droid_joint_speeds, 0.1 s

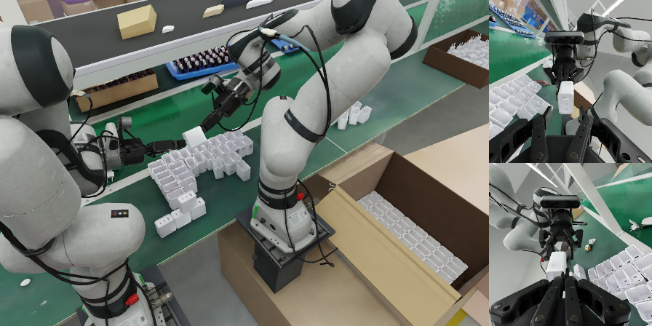R joints 52 -37 -80 -160 25 109 -87, 262 -145 234, -23 92 -31, 73 -5 -68, 3. L joints -24 -9 7 -164 -91 103 110, 247 -77 239, -18 -97 -18, -73 1 68, 56. Camera -465 197 901, 57 -41 -71, -58 -81 0

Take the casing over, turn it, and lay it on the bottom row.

[-0.01, 0.06, 0.02, 0.01, 0.05, -0.04, -0.06, 1.00, -0.01, 0.03, 0.02, 0.02, 0.00, -0.02, 0.02, 0.37]
